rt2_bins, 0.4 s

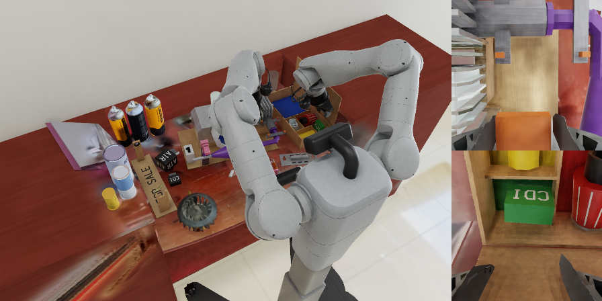R 418 -350 120, -5 -42 -90, 100 -3 -4, 52. L 491 -56 166, -2 -12 -99, -98 21 0, 41. Camera -363 525 1178, 57 -31 -76, -48 -88 0

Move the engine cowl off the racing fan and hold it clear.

0 128 128 128 128 128 128 94 128 128 128 128 128 128 184
